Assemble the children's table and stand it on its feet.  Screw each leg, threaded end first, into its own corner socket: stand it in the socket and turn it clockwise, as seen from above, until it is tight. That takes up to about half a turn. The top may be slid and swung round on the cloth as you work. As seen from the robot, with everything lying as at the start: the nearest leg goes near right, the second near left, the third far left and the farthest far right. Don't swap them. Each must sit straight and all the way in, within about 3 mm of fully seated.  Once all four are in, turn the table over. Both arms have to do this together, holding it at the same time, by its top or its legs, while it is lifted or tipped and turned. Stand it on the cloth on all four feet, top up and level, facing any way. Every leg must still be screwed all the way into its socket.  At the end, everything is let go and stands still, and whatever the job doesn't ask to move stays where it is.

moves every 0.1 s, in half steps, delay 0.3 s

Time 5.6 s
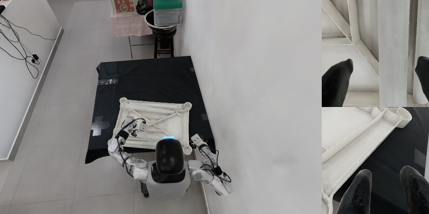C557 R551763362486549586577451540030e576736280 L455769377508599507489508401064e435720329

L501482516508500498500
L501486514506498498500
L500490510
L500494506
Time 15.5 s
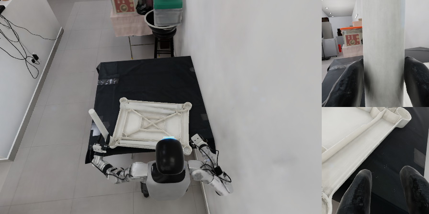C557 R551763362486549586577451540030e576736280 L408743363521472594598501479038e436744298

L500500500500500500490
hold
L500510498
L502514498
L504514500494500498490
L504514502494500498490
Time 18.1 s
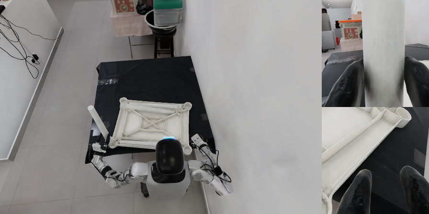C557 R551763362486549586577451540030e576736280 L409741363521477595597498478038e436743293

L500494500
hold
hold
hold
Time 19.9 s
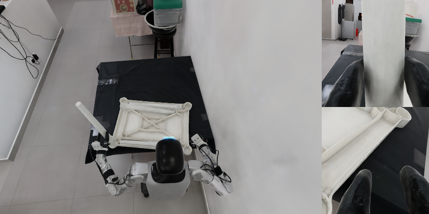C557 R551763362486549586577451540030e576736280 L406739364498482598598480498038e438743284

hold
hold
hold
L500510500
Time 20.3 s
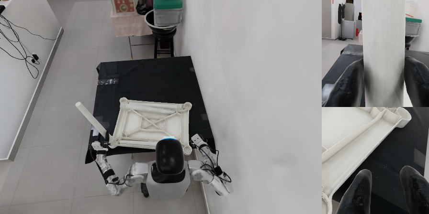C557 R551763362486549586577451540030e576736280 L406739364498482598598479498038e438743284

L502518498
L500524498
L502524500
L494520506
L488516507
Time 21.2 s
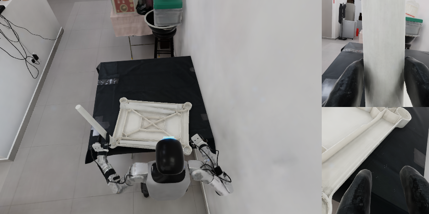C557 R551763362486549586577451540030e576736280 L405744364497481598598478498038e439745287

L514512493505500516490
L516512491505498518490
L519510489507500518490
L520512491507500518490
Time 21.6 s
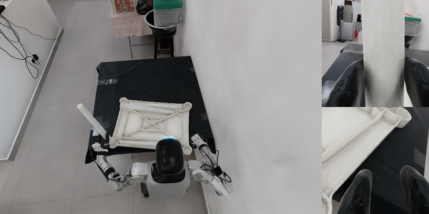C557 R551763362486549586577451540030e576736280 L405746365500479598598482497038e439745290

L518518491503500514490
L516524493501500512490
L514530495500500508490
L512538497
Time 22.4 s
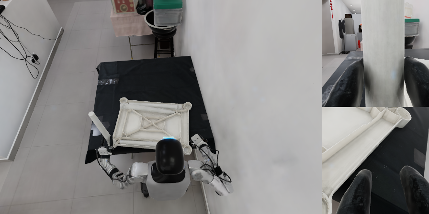C557 R551763362486549586577451540030e576736280 L410751362503473596600496496038e442748294

L500508494
L502506498
L502504500
L502502500
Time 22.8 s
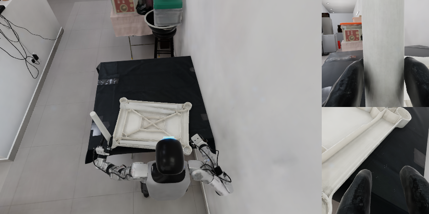C557 R551763362486549586577451540030e576736280 L410752362519473594598496479038e438745302

hold
hold
hold
hold
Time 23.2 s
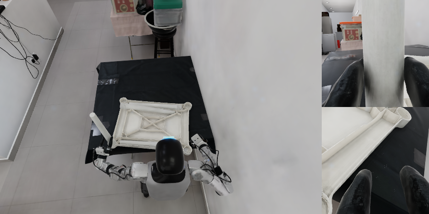C557 R551763362486549586577451540030e576736280 L410752362519474595598496479038e438745302

hold
L502502500500502498519
L502502500500502500519
L500500500500500500515
L496498502
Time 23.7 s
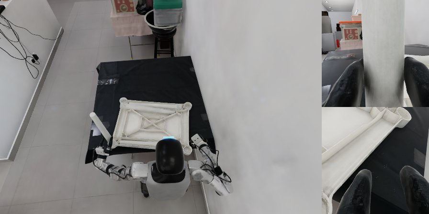C557 R551763362486549586577451540030e576736280 L411752362520474595597496478039e438745302

L498492510496466502500
L499488518486436501500
L515474527484426503500
Re510486502 L508460540486422503500
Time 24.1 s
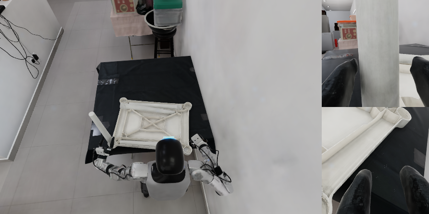C557 R551763362486549586577451540030e577736280 L410753362517475595598495482055e439745300

Re510486502 L495468530484418499500
L485476519482414497500
L478480507480412493500
L474480501480412491500
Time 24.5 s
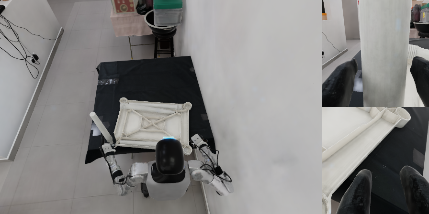C557 R551762362487549586577450541030e577735280 L409751365471487595596493528055e446749285

L476486489484412493500
L479494481488412495500
L485500473492410500500
Re510486502 L487504469492410502500
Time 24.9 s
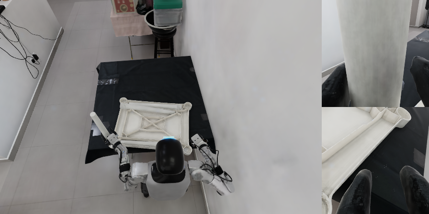C557 R551762362486549586577451540030e578734281 L406748367427499568568493573055e451753292

Re510484502 L495504476492442504491
L499502484494474504491
L502500492498494504460
L504496500500498504460
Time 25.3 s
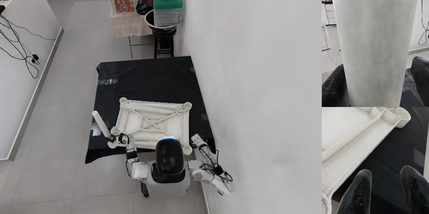C557 R551762362487549586577451540030e578734281 L404747364403503523523495597053e458754309

L506498504500500502464
L506498504500500502464
R479516523493516512514 L506502510500524502464
R456530544487534523514e476576591 L507508516500548502490
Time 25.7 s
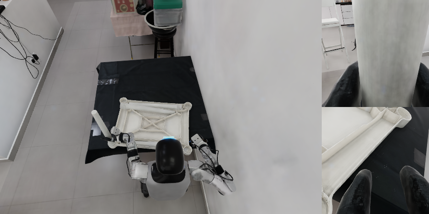C557 R551763361486549586577451540030e579734282 L403747362401502515515497599037e459754311

R440546551478546533508e441604615 L509510520500564500490
R436566539468546533500 L511514521500566496490
R438568539467544531500 L515514521498566494490
R442562543471542527500 L515514519496566494490
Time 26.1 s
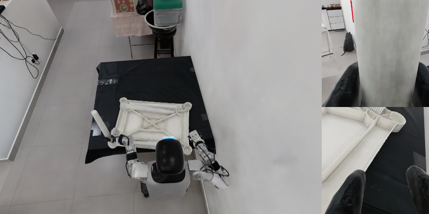C557 R546762369493547588587460528043e575741291 L403747364405499531531497595037e457754305

R444556548473544527500 L517516517496566492490
R442550551477546527500 L517514515496566494490
R464530534485530515500 L517516515496568494490
R491512516494514502500 L517516513496568494490
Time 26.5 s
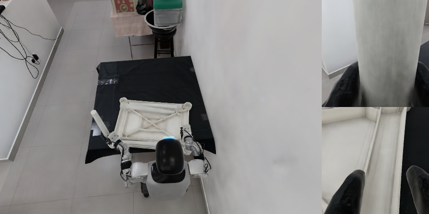C557 R534771379505561579599485505043e555756307 L404747366424498565565497576037e451753293

R502496506e510498506 L520514509496568494490
R494490508e510498506 L518514505496566494490
R484488507504494502500 L520516501494566496490
R478488507504494504500 L520516499494568496490
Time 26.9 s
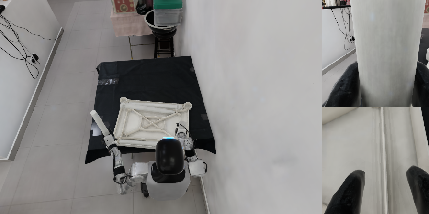C557 R530777383513570570599493488043e542757313 L406747369455498589589497545037e444748286

R486490503504496502500 L520516495494568496490
R494494502 L520516493494568496490
R496494502 L521510489494568496490
L519504485494568496490
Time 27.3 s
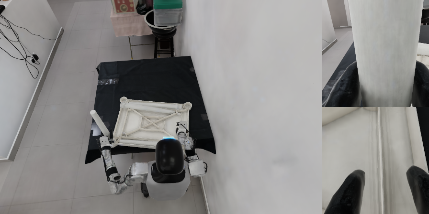C557 R530777384514569571599492488043e543757314 L409747371493499600600498507038e438743287

L513502485496544496490
L507504484498520496490
L503502488500506498490
L502502490
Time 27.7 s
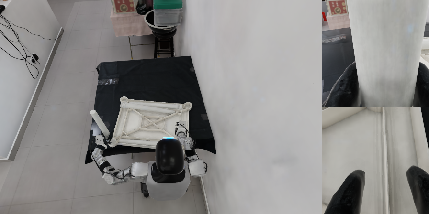C557 R528776384512569572599493489043e543757314 L412748372532501595595497468038e433739297

L502502490
L502502492
L502502494
L500502494
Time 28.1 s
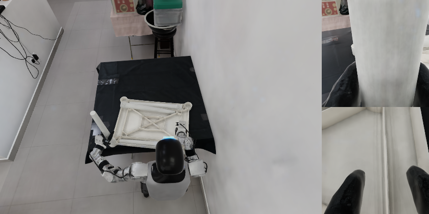C557 R528776384512568572599493489043e543757314 L413748371536501593593497464037e432738299

L500502496
hold
hold
hold
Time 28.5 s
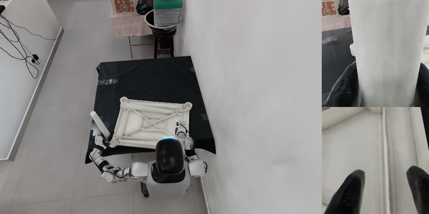C557 R528776384512568572599493489043e543757314 L413748371537500593593496463037e432738299

R504526502
R508554504
R510572502
R506574500
R504548500500502498460
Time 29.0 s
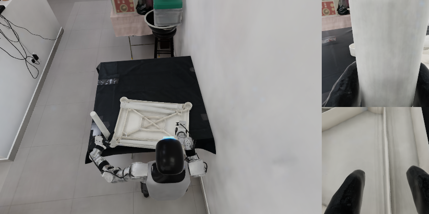C557 R529778385512568572599494489043e544757313 L413748370537500593593496463037e432738299

R506524498500502498460
R506508498498502498471
R504506496498502498491
R498506496
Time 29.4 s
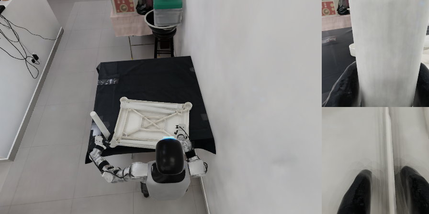C557 R529788385512568572599494490020e547757310 L413748370537500593593496463037e432738299

R500506498
R500500502498498500500 L500488496
R500494506498496500499 L502476492
R499494516498490500499 L507474486
R497494526500488500499 L509476484
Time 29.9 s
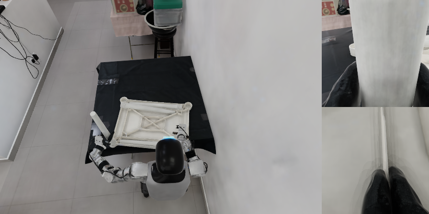C557 R530788385514568572599493488002e548757310 L413748370537501593593496463037e432738298

R496496538500484502499 L513478479506500500490
R494496544502482502499 L517478475508500498490
R494496548502482502499 L521476473510500498490
R494496548502482500499 L519476475510500498490
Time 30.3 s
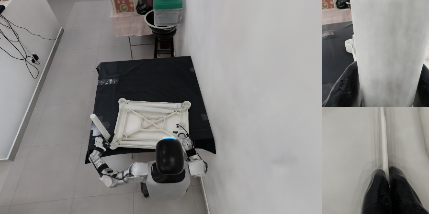C557 R530788388510569572600492494002e549756313 L414748366537505593593494463038e432738292

R492496548502480500499 L523476475510500500490
R490496550502480500499 L525476475510502500490
R500500500500500500499 L500500500500500500490
R500500500500500500499 L500500500
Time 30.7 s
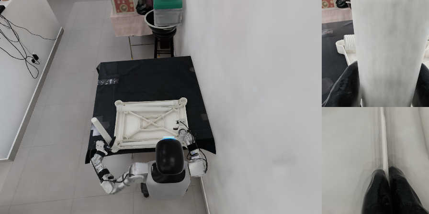C557 R529788394503569572600493504002e551753320 L417748360536505593593494464038e433738285

R504488492 L496500502
R498496502
R500494502 L500496504
R500494502 L500496504
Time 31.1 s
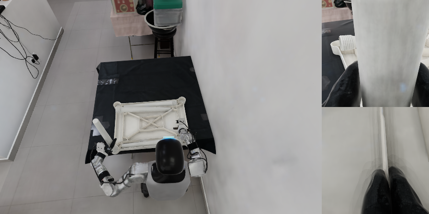C557 R529788395500569573599493507002e552753321 L419748358537506593593494463038e434738282

R500494502500500500529 L500496504
R500494502500500500529 L498496502
R500494504502502500520 L498496502
R502494504 L498498502
R505466472
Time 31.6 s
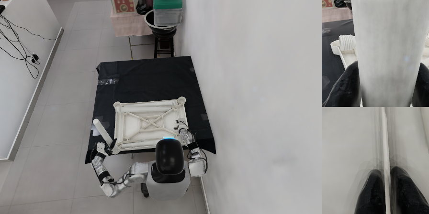C557 R529788395500570572599493508018e552752321 L419748358537506593593494463037e434737282

R507438440
R490422417498488496500
R476422415496476492500
R451448432491458486500
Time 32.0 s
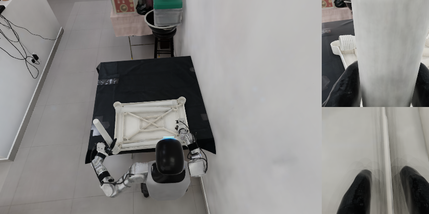C557 R529785393500569572599493507030e552753320 L419748358537506593593494463037e434738282

R436472447487448481500
R428490461485442477500
R418500460481438481500
R416506458479438481500
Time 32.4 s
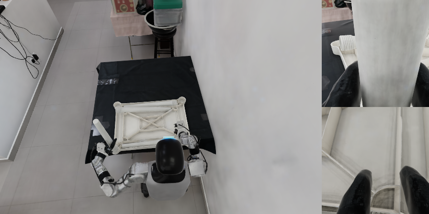C557 R523772380492570571597488523030e550754318 L419748358537506593593494463037e434738282

R418506458479440481500
R420506458479442479500
R424506461479442477500
R428506463479442477500
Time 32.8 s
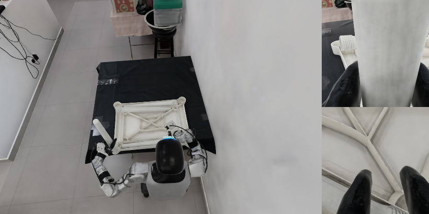C557 R510769374477576561580479557030e552747329 L419748358537506593593494463037e434738282

R430506463479444477500
R433510469483448475500
R435512473483448475500
R435518477485448477500
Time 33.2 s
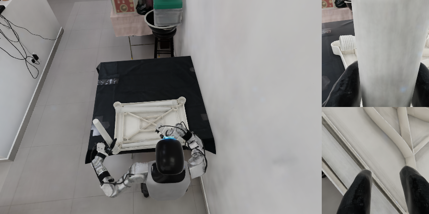C557 R496767366467584542549477584030e548736340 L419748358537506593593494463037e434738282

R435524485487450477500
R435544485489452479500
R434562489489454481500
R464546502495474488500
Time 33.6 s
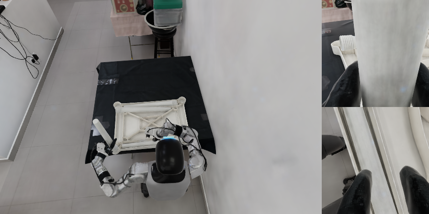C557 R484767359467592521512482598030e537722347 L419748358537506593593493464037e434738282

R489520520502492494500
R503500522
R499494514
R497494514
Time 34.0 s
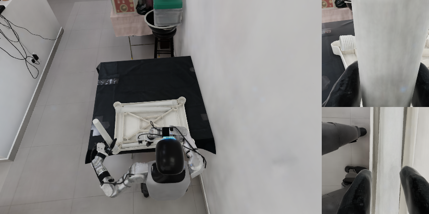C557 R475775353473596506484489598030e525715347 L419748358537505593593493464037e434738282

R497494514502504502500
R497494512
R496494506
R496496502
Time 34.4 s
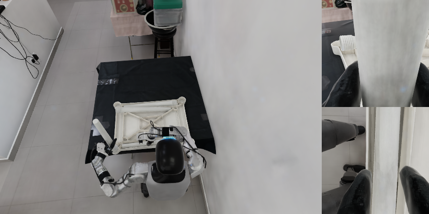C557 R475776355474596507484488598030e525715347 L419748358537505593593493464037e434738282

hold
hold
hold
R500516502500504500500
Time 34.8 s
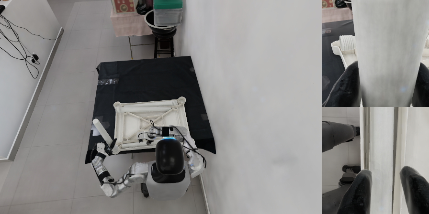C557 R475775356473596508485488598030e525715347 L419748358537505593593493464037e434738282

R500534506500508500500
R502540504500506500500
R504538504
R506534502
R504532500
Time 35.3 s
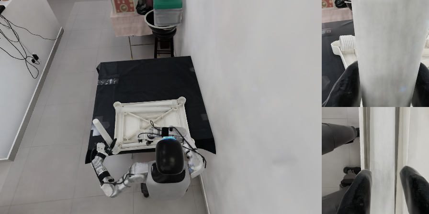C557 R474778356472596508488489599030e524717346 L419748358537505593593493464037e434738282

R506528500500500498505
R504528500500500498505
R504526498
R506526498
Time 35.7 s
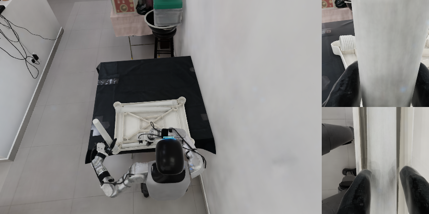C557 R474782356472596508488488599031e524720345 L419748358537505593593493464037e434738282

R508524500
R506522500
R506520500
R508520500
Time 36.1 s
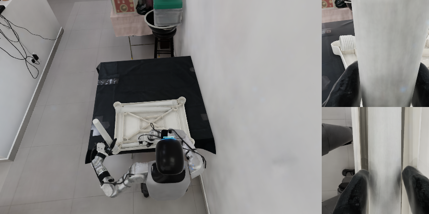C557 R474786356472596508488488599034e524722345 L419748358537505593593493464037e434738282

R508520502502502498492
R508520502502502498492
R508520502502502498467
R508520502502502498467
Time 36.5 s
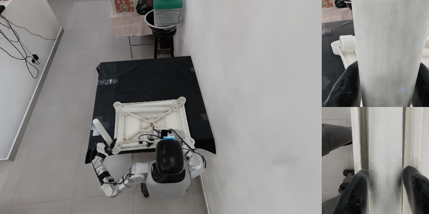C557 R474786356472596507488489599034e523722345 L419748358537505593593493464037e434738282

R510520502504502498467
R510520502
R506520500
R508520500
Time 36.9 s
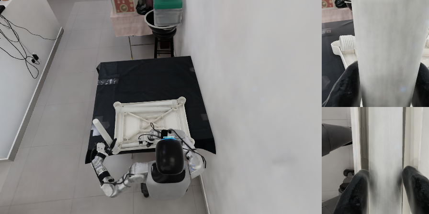C557 R474786356472596507488490599033e523722345 L419748358537505593593493464037e434738282

R508520500
R508520500
R508520500
R508520500
R508520500
R508520500
R508520500
R508520500
R508520500
R504488502
R498456502500500500490
R500422504
R498402500498502504490
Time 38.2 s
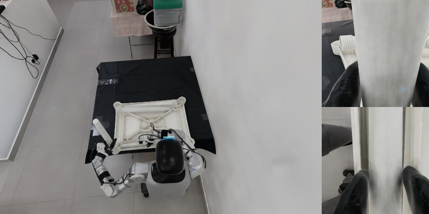C557 R474786356472596507488489599033e523721345 L419748358537505593593493464037e434738282

R507386516505512520490
R516374539510524535490
R527372557520532547490
R530380553522530553490
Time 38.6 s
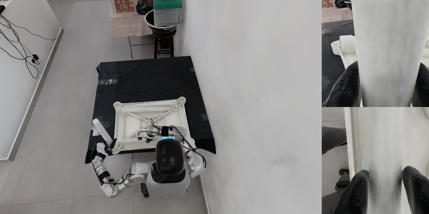C557 R474772359470595511490485598033e526715347 L419748358537505593593493464037e434738282

R544386548524530555490
R554386546524532555490
R566386537526532555490
R577386534526532555490
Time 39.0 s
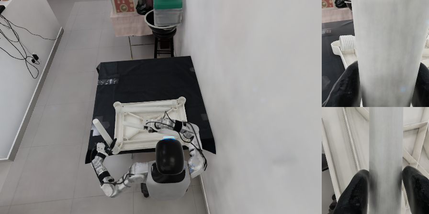C557 R479752371451582530517474595033e541713348 L419748358537505593593493464037e434738282

R589390524528532555490e596524452
R595394518530532555490e595524440
R604404505530530555490
R606406497531530557490
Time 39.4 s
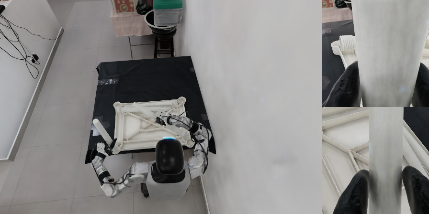C557 R492735381439558554546471584033e558718343 L419748358537505593593493464037e434738282

R617412489533532558490
R621414481535532558490
R628426468536534556490
R630430458538534554490
